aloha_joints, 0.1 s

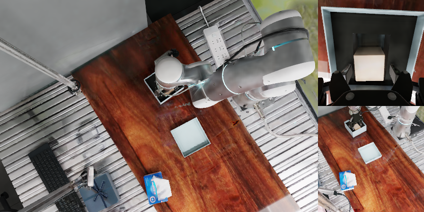R joints -16 -14 1 142 0 66 66, 352 -203 61, -1 1 -100, -99 -17 1, 73. Camera 488 -27 1503, -4 -8 -100, -88 47 0
[-0.279, -0.246, 0.022, 2.486, 0.001, 1.147, 1.153, 0.76]

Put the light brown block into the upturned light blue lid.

[-0.277, -0.252, 0.020, 2.486, -0.002, 1.161, 1.157, 0.73]
